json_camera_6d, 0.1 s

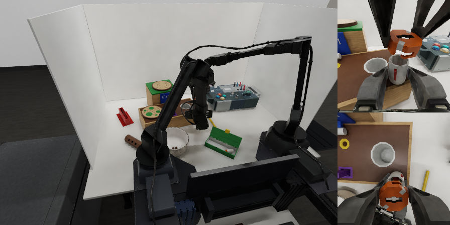R 163 -89 937, -14 71 69, 92 -16 36, 44. L 162 -28 973, -1 -45 89, 100 -2 0, 37. Camera 664, 0 -81 -59
{"right": {"position": [0.163, -0.089, 0.937], "rotation": [-0.365, -0.684, 0.632, 0.920, -0.159, 0.359], "gripper": 0.044}, "left": {"position": [0.162, -0.028, 0.973], "rotation": [-0.015, -0.894, -0.447, 1.000, -0.017, 0.000], "gripper": 0.037}}

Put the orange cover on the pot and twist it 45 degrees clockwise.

{"right": {"position": [0.166, -0.079, 0.945], "rotation": [-0.373, -0.679, 0.633, 0.918, -0.169, 0.360], "gripper": 0.000}, "left": {"position": [0.163, -0.028, 0.973], "rotation": [-0.013, -0.894, -0.447, 1.000, -0.015, 0.000], "gripper": 0.000}}
